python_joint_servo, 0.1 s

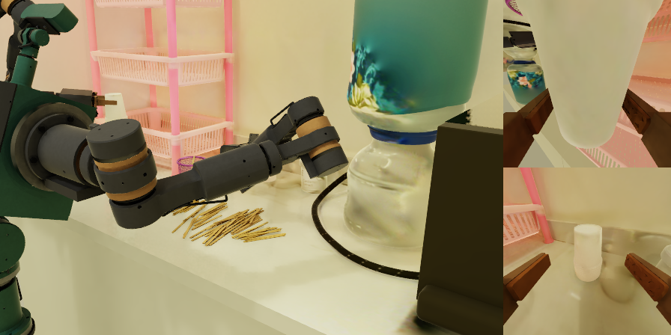R joints -143 -61 -44 107 -15 -51 -50, 644 -169 116, 90 38 -20, 39 -92 0, 72. L joints 108 -117 -50 -133 43 103 -46, 428 237 256, 82 -56 -9, 57 82 -1, 54. Camera -438 -1005 507, 74 59 -31, 62 -78 0
right.servo_j([-2.493, -1.061, -0.761, 1.869, -0.261, -0.892, -0.871])
right.gripper.move(0.072)
left.servo_j([1.886, -2.044, -0.868, -2.329, 0.744, 1.797, -0.800])
left.gripper.move(0.054)

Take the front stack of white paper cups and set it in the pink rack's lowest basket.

right.servo_j([-2.525, -1.092, -0.759, 1.791, -0.283, -0.859, -0.843])
left.servo_j([1.864, -2.003, -0.827, -2.413, 0.653, 1.708, -0.791])
left.gripper.move(0.051)
